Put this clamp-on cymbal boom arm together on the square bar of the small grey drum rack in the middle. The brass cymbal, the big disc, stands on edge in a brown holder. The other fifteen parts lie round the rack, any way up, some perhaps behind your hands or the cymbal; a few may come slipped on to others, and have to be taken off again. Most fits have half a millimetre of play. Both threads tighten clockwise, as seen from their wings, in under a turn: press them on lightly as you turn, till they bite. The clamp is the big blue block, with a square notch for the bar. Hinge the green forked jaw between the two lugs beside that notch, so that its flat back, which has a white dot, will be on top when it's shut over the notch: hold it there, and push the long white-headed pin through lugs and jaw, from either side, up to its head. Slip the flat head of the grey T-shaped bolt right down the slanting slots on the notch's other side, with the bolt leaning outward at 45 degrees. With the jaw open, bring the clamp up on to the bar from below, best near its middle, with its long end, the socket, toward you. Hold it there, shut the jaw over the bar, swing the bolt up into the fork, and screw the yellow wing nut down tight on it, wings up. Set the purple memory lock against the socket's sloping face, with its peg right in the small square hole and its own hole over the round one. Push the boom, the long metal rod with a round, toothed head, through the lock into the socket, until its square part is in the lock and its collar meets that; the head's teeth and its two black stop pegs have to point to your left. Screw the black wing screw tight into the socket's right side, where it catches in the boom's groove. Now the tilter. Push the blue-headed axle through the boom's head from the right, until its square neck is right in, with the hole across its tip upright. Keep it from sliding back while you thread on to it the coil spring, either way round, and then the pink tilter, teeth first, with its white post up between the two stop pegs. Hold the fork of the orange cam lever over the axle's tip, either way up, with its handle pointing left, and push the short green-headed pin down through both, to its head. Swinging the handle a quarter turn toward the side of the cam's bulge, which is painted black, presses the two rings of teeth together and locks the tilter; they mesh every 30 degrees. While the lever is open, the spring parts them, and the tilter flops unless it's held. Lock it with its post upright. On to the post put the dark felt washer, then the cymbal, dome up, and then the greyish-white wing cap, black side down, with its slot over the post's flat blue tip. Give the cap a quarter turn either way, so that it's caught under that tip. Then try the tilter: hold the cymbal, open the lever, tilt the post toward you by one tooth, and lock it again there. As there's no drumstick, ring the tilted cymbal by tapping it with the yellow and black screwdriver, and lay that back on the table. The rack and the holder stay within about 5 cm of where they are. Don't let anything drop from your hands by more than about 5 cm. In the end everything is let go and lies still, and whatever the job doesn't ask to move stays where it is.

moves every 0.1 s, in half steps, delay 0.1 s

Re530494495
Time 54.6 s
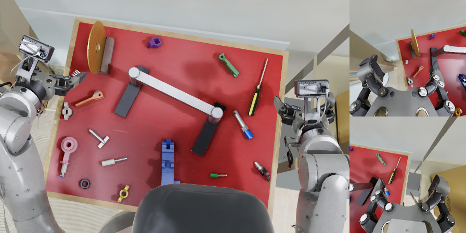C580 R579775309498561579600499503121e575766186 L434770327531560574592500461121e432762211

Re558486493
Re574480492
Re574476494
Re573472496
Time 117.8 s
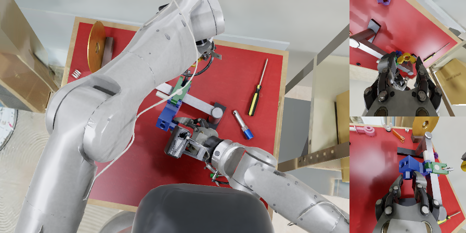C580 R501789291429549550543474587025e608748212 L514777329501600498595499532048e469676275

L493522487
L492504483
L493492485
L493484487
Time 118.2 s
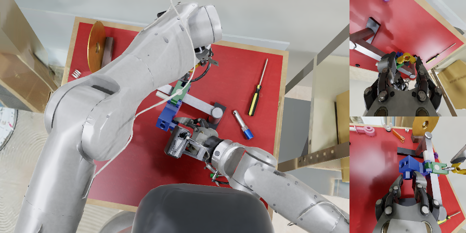C580 R501789291429549550543474587025e608748212 L512781327501600498595500532048e468676276

L493486485
L494486483
L494488483
L492488483
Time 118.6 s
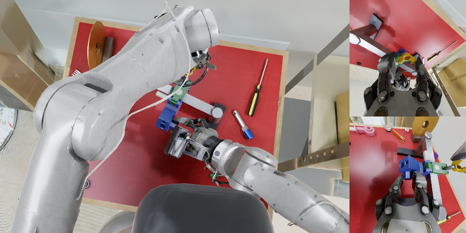C580 R501789291429549550543474587025e608748212 L511778323501600498595500532048e466671275

L492490481
L492492481e498474490
L492494481e502474489
L492486494500494502490
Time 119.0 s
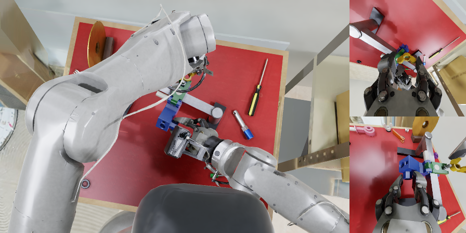C580 R501789291429549550543474587025e608748212 L509777320502600498595499532048e464667274

L498478500500486502490
L500480502502476500490
L502486498500470500490
L496494493498466500490
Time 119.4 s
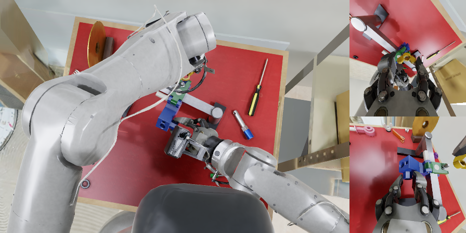C580 R501789291429549550543474587025e608748212 L508774319501600498590500544048e464664273

L498496492500466498490
L493498489500466500490e510482488
L493498489500466500490e515482486
L492500494500466502490
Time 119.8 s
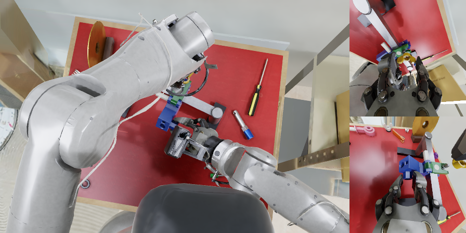C580 R501789291429549550543474587025e608748212 L508773317502600498576500565047e464661272

L492500492500466502490
L492500490500466502490
L492500490500466502490
L493500495500480502490e485500505
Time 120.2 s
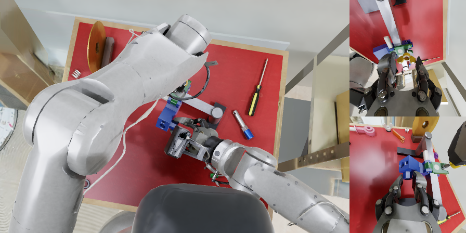C580 R501789291429549550543474587025e608748212 L507773316502600498557500582047e466659270

L496500499e480504511
L503500497
hold
hold
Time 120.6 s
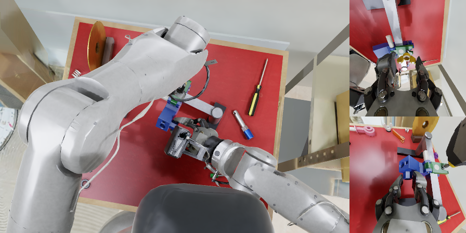C580 R501789291429549550543474587025e608748212 L507773316502600499552500585047e463660271

hold
L500504500500484500490
L498508500498470500490
L509514494495468495490e359634564
L511516493494470493490e406616537
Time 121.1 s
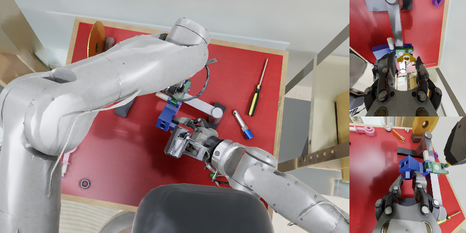C580 R501789291429549550543474587025e608748212 L505775316498600501545500590047e452667277

L511516495494480493490e454572516
L508520492495492497490
L506522488
L503514497500508498490e490530502
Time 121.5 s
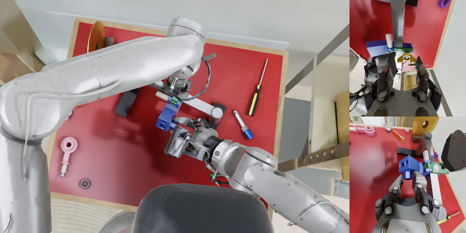C580 R501789291429549550543474587025e608748212 L507777317501600499534501594047e442682281

L502516498500518498490e488534503
L501516494498526498490
L500516490496532501490
L497516488496536501490
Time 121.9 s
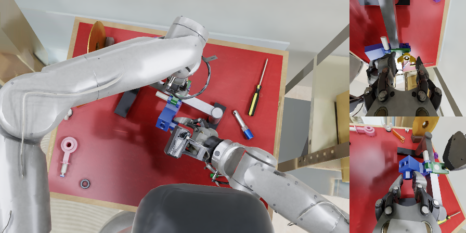C580 R501789291429549550543474587025e608748212 L507777318502600500547499588047e441685282

L497516488498536502490
L497516486496536501490
L498514490498536500490
L492514492499538504490
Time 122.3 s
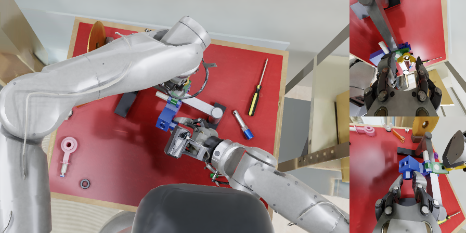C580 R501789291429549550543474587025e608748212 L508778318504600499568498573047e442683281

L494514491499538504490e541458491
L494512491501522504490
L494512491501508504490
L494512491
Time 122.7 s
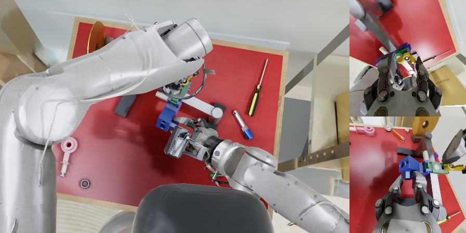C580 R501789291429549550543474587025e608748212 L508778317502600499581499559047e448675280

L496512493
L496512493
L496512493
L496512493
L496512493
L496512491
L494512491
L496512491
L496512493
L496512493
L496512493498534500490
L496512491498568500490
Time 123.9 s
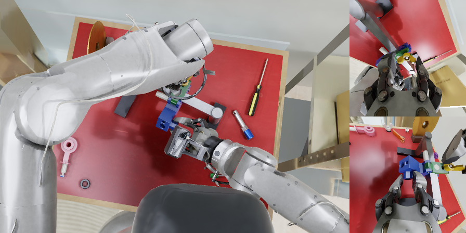C580 R501789291429549550543474587025e608748212 L508778317502600499584499555047e449674280

L496510491498584500490e523482493
L494508491500590500490e536470488
L492508492501590504490
L492508492501582504490
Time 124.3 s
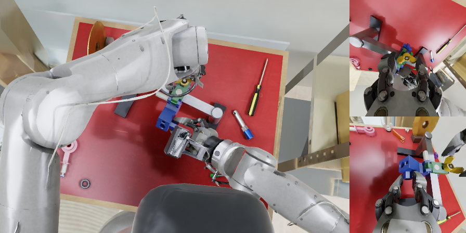C580 R501789291429549550543474587025e608748212 L508779317503600499600497501047e452672279

L492508492501580504490
L492510492501580504490
L492508492501580504490e498508502
L492508492498580502490e493512506
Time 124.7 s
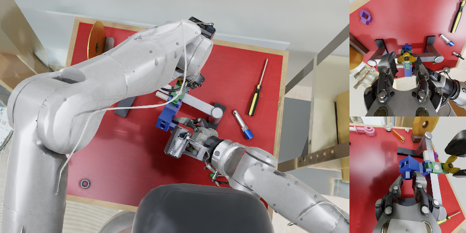C580 R501789291429549550543474587025e608748212 L508779317502600500583498444047e456669277

L494508491498578500490
L492508494500578502490
L492508494500578502490
L493508495500578502490e495510503
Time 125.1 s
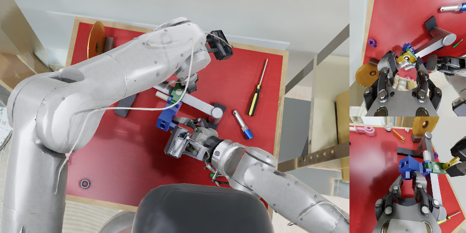C580 R501789291429549550543474587025e608748212 L507779317503600500538499407047e456670278

L493508495500580502490e489514507
L495508495500578500490
L495506497500578500490
L493506497500578502490
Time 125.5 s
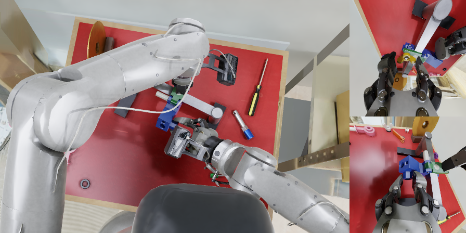C580 R501789291429549550543474587025e608748212 L507779317503600499479500402047e455671278

L493506497502578502490
L495506497502578500490e468528511
L495506497500544500490e474524510
L496506499498510500490
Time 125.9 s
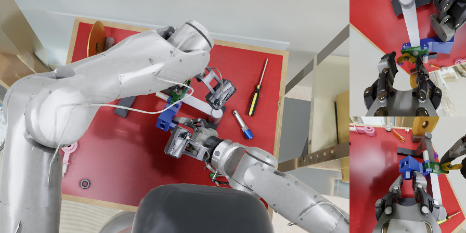C580 R501789291429549550543474587025e608748212 L507779317502600500432502427047e452673279

L496504499
L496504499
L496506499
L496506499
L496504499
L496504499
L496504499
L496506499
L496506499
L496504499
L496504499
L496500499
L496494499
L496496499500460502490
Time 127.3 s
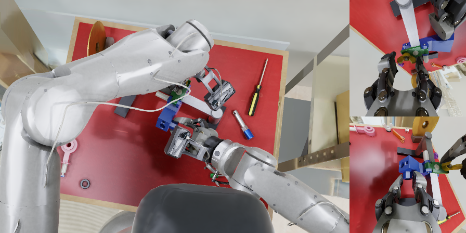C580 R501789291429549550543474587025e608748212 L507779317502600499430501429047e451674279

L496496501498420502490e528470488
L494498499499404504490e525476490
L495496503499400504490
L495498497497404503490
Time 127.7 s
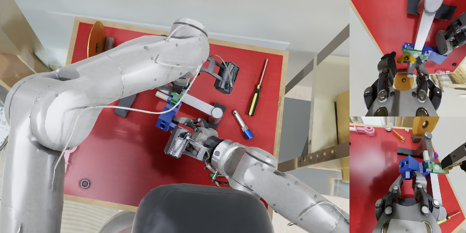C580 R501789291428549550543474587025e608748212 L507779317503600500477500403047e454671278

L496498499498406502490
L498498498498408502490
L498498498497408503490e472522510
L498500498496408501490e466528512
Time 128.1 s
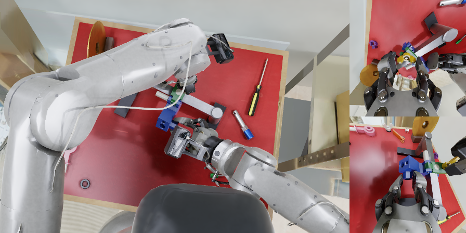C580 R501789291428549550543474587025e608748212 L507778316501600500546500411047e453671278

L499500496496406499490
L500500498498408500490
L500500498498408500490
L500500498498408500490e465538510
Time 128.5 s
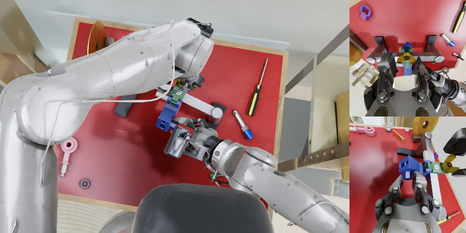C580 R501789291428549550543474587025e608748212 L507778316500600499592499462047e449676280

L500502498498408500490e459552509
L502502498498406498490
L502502498498408498490
L494500499498394502490e546436486
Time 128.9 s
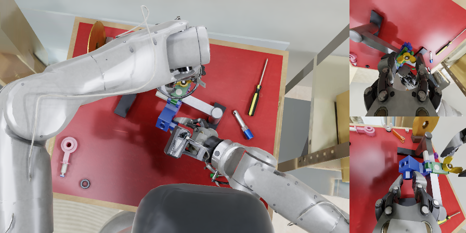C580 R501789291428549550543474587025e608748212 L508778316502600498598498521047e445680281

L493500497497378505490e553438482
L493500497497362507490e557442479
L493500495495346507490e523476493
L491500496495372507490e513488495
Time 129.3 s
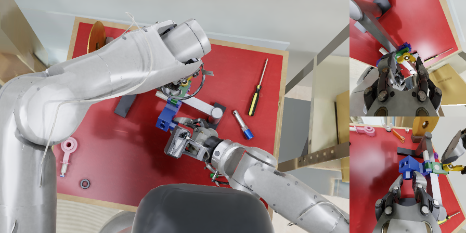C580 R501789291429549550543474587025e608748212 L508778318504600499579497561047e449674280

L485500487492402510490
L481506480490438510460
L484510483494474508460
L492508494499496504460e489516505
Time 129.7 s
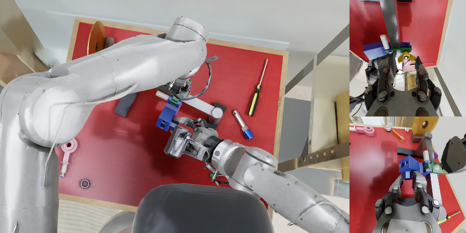C580 R501789292429549550543474587025e608748212 L508778317503600499542500591044e450673279

L493508495e489518505
L494508493
L492508494
L492508494
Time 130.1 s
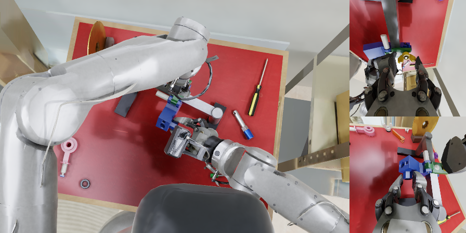C580 R501789292429549550543474587025e608748212 L508778317502600499542500591044e449674280

L492508494
L495508495
L495508495
L492508494
L492508494
L492508494
L492508494
L492508494
L492506494498500502519
L492504494498500502519
L494504493498500502516
Le488510503
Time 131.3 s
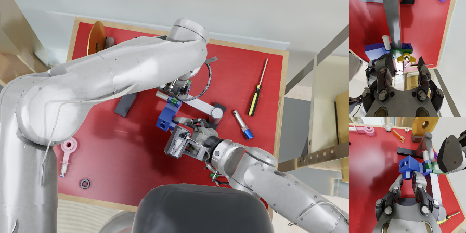C580 R501789291429549550543474587025e608748212 L507779317501600498542501591060e449675280

Le488510503
hold
hold
hold
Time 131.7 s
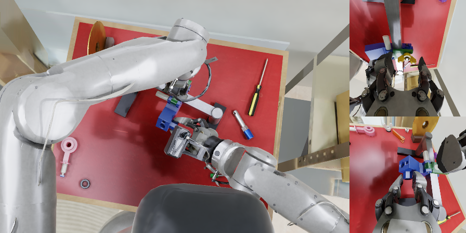C580 R501789291429549550543474587025e608748212 L507779316501600498541501591061e448676280

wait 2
R500500500504500501490 L502500498500516502500
R500498500508498500490 L503500495503534503500
R502498500506500501490 L507500494500522500500
L507502494498506498500
L502502498
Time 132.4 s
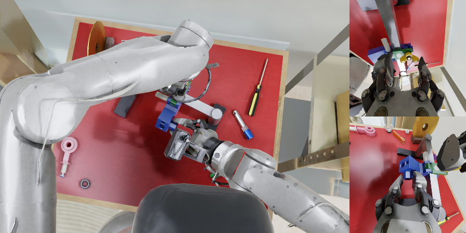C580 R500789291428547551542471586025e609748212 L507779316500600499554501584061e448676280

R503500503 L502500500
R503500503
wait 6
L500500498498506498460
L500502498495514497460
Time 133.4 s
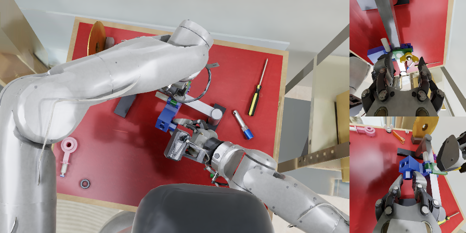C580 R500789291428547551542471586025e609748212 L508779316500600498555502583055e448677280

L498504500498508498460
L498504500500502500460
L496502499500500500460
L496502499498500500460
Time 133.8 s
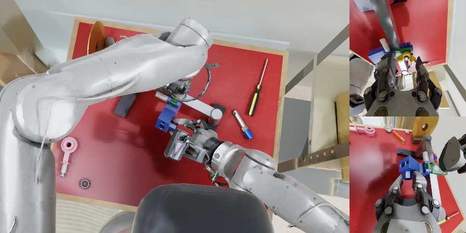C580 R500789291428547551542471586025e609748212 L508779316501600497559502581048e447678281

L496502499
hold
hold
hold
